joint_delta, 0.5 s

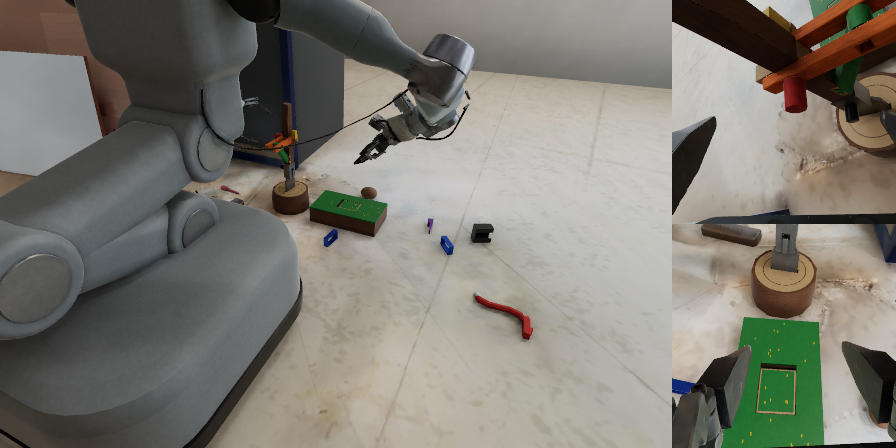R joints -30 31 -26 71 26 21 -67, 419 -245 234, 2 76 -65, 99 6 10, 62. L joints -26 -30 111 -112 -11 -5 -12, 394 73 288, 40 -73 -55, -74 10 -67, 101. Camera -670 -640 755, 76 33 -56, 40 -92 0

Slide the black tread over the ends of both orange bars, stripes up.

R533487487471414508488501 L500500500500500500500501
